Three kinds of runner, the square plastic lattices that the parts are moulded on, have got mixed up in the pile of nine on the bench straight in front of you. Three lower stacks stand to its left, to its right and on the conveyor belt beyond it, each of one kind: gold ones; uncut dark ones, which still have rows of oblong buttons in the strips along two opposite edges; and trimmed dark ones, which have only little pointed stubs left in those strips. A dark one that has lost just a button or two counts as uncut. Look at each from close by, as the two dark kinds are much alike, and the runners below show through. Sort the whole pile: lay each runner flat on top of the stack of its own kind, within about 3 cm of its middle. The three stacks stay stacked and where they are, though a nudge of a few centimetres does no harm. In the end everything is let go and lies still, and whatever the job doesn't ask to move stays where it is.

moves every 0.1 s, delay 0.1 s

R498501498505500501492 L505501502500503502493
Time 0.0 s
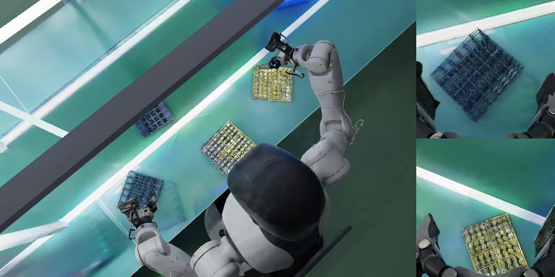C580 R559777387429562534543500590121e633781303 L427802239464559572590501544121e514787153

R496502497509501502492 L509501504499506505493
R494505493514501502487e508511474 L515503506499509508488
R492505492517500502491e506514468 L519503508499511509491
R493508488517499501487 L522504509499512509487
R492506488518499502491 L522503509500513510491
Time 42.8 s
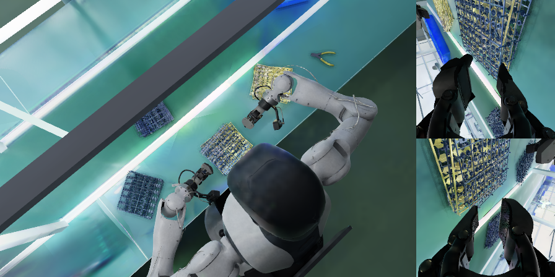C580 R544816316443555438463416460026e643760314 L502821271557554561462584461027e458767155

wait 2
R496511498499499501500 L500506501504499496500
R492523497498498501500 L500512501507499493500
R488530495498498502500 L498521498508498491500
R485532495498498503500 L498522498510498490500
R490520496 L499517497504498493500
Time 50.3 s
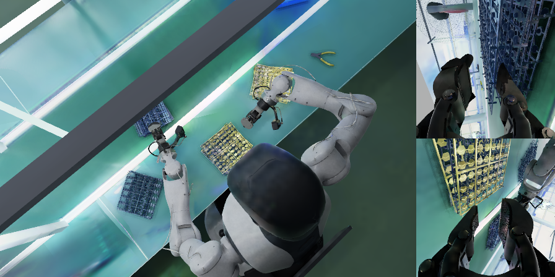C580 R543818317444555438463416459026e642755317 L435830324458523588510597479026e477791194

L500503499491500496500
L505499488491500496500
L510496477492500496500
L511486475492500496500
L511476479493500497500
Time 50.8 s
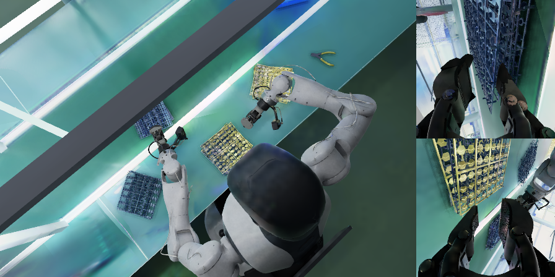C580 R543818317444555438463416459026e642755317 L438830317460541582518591463026e476790189

L506459489496500498500
L503455494496500498500
L499469499
L498487502
hold
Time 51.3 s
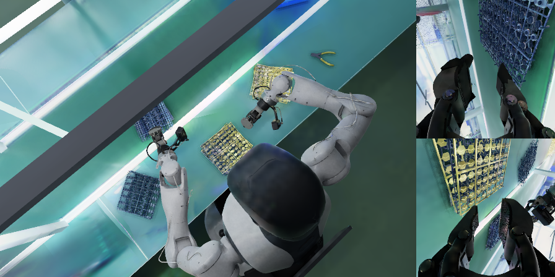C580 R543818317444555438463416459026e642755317 L440815314461546580520589458026e474790185

hold
hold
hold
L502510492503501502500
L504519484507502503500
L506534478506503503500
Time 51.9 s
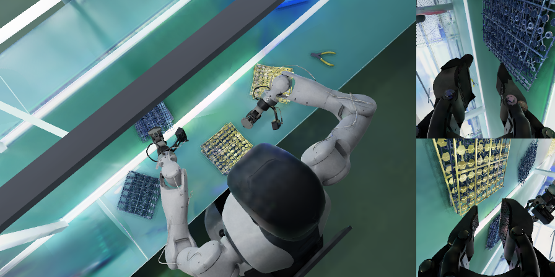C580 R543818317444555438463416459026e642755317 L440817312461540583517592464026e475790182

L505538479505502503500
L504532484502502502500
L503533490
L501535496501501500500
L502526498
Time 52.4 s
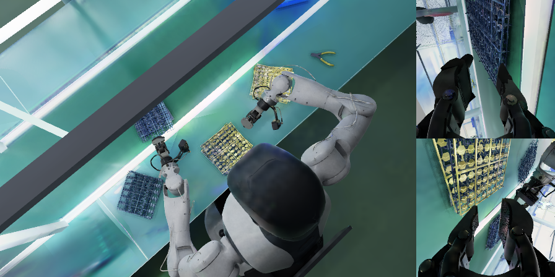C580 R543818317444555438463416459026e642755317 L441834306462533586514594469026e476790177

L499514507
L494505517
L492502521
L492500521
L496499513500500501474
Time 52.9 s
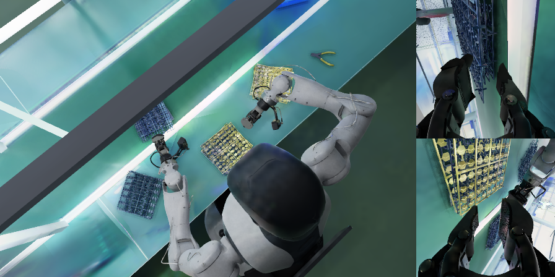C580 R543818317444555438463416459026e642755317 L438837312462534586514594469026e477791182

L499499505500500501474
L501500500500500500486
L501502500500500500492
L501502500500500500492
L501502499499500500492
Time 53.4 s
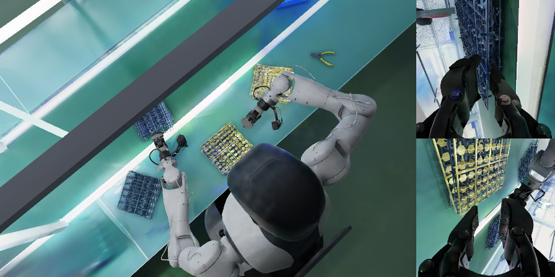C580 R543818317444555438463416459026e642755317 L437836314462533586513594470009e477791184

L501490499502500501492
L501479500506500502492
L500467500509500504492
L499462499510500505494
L499476499506500503500
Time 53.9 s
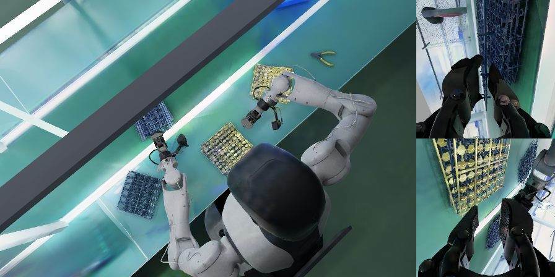C580 R543818317444555438463416459026e642755317 L438825314461522589509598480005e476791182

L499492499
L498498499
L498498499
L499498500
hold
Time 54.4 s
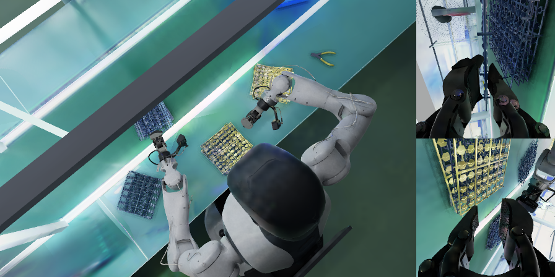C580 R543818317444555438463416459026e642755317 L438823314461521590508598481004e476790183

hold
L495500513
L490502526
L490505527
L492510522
L496511511500500500523
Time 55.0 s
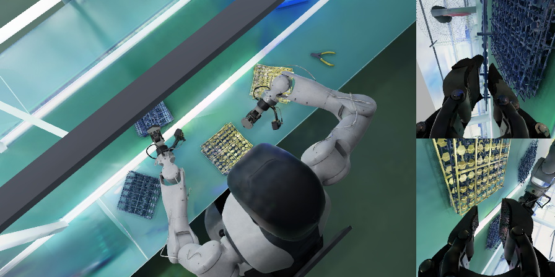C580 R543818317444555438463416459026e642755317 L434826322460520589508598482004e476791189

L500506505500500500523
L502507501496501498517
L502509500493501497500
L502506497492501496500
L503506493491500496500
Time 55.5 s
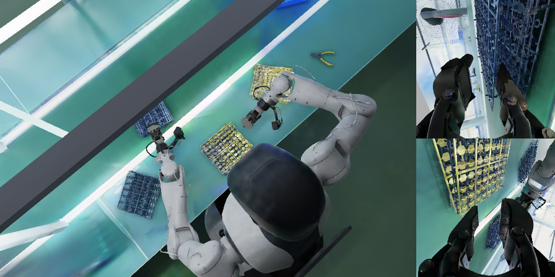C580 R543818317444555438463416459026e642755317 L434831322462530588512595473026e475790191

L506501484492500497500
L511499476493500497500
L510485478494500497500
L508472484494500497500
L504459492496500498500
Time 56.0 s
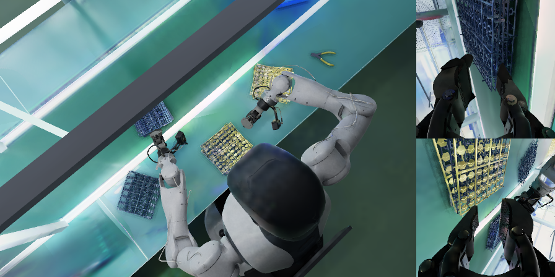C580 R543818317444555438463416459026e642755317 L438824313464545582518589459026e474790184

L502456496497500498500
L500472499
L498487502
L499501500
hold
